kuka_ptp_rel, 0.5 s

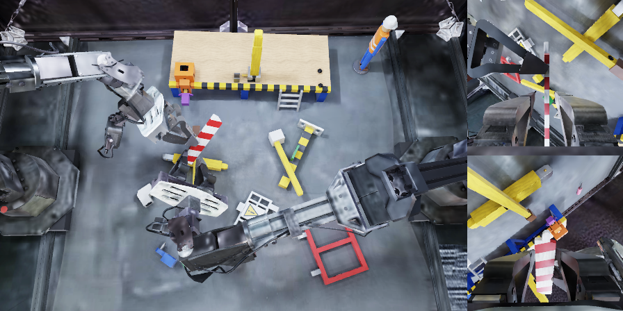R joints 15 56 -44 -63 94 -33, 39 99 115, 90 8 -43, 22 78 59, 25. L joints 31 -6 39 -55 47 -141, 71 95 144, -35 -59 -72, 78 25 -58, 21. Camera -177 20 787, 31 -1 -95, -3 -100 0

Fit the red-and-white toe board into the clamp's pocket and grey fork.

R: GRIP(0.0)
L: PTP_REL {A1 -1.22, A2 1.42, A3 -0.03, A4 -1.25, A5 -1.61, A6 0.81}
L: GRIP(21.6)
